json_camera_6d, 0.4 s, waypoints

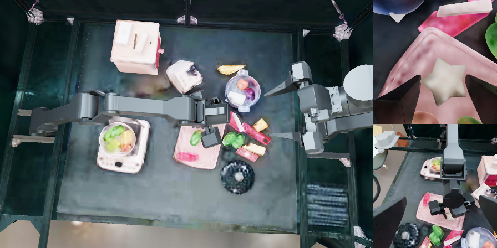R 190 -21 577, -83 16 54, -6 -98 21, 86. L 84 -11 913, 37 6 93, 30 94 -18, 49. Camera 925, 0 -19 -98
{"right": {"position": [0.190, -0.021, 0.577], "rotation": [-0.562, -0.137, -0.816, -0.059, -0.977, 0.206], "gripper": 0.086}, "left": {"position": [0.084, -0.011, 0.913], "rotation": [0.880, -0.347, -0.324, 0.302, 0.936, -0.183], "gripper": 0.049}}

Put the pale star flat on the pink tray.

{"right": {"position": [0.190, -0.021, 0.576], "rotation": [-0.561, -0.138, -0.816, -0.059, -0.977, 0.206], "gripper": 0.086}, "left": {"position": [0.085, -0.011, 0.918], "rotation": [0.878, -0.346, -0.330, 0.299, 0.936, -0.184], "gripper": 0.045}}
